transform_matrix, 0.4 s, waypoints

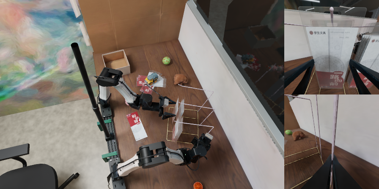R 568 -175 149, 78 61 -16, 62 -79 -1, 3. L 418 8 212, 93 -36 -3, -36 -93 0, 82. Camera 101 -458 1240, 13 51 -85, 97 -24 0
right matrix: 0.135 0.615 0.777 0.568 0.087 -0.788 0.609 -0.175 0.987 -0.015 -0.160 0.149; gripper: 0.003
left matrix: 0.029 -0.359 0.933 0.418 -0.007 -0.933 -0.359 0.008 1.000 0.004 -0.030 0.212; gripper: 0.082

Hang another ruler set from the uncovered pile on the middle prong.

right matrix: 0.135 0.616 0.776 0.568 0.087 -0.788 0.610 -0.175 0.987 -0.015 -0.160 0.149; gripper: 0.000
left matrix: 0.026 -0.361 0.932 0.432 -0.006 -0.932 -0.361 0.003 1.000 0.004 -0.026 0.205; gripper: 0.072
